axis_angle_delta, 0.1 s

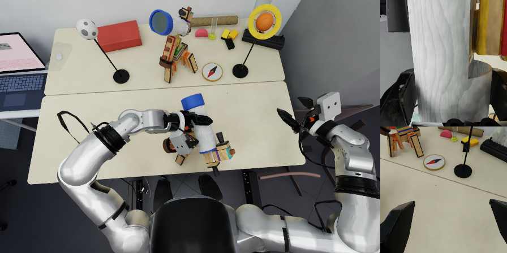R 317 -311 242, 80 38 -46, 42 -91 0, 75. L 280 -44 215, 11 -78 -62, 4 63 -78, 60. Camera 138 0 703, 27 -1 -96, -5 -100 0

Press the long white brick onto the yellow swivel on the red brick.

right position: 0.0 0.0 0.0; rotation: -0.57 0.01 -0.82 0.1; gripper: 7.5
left position: -0.4 -0.4 -0.1; rotation: 0.42 0.00 -0.91 5.8; gripper: 4.7
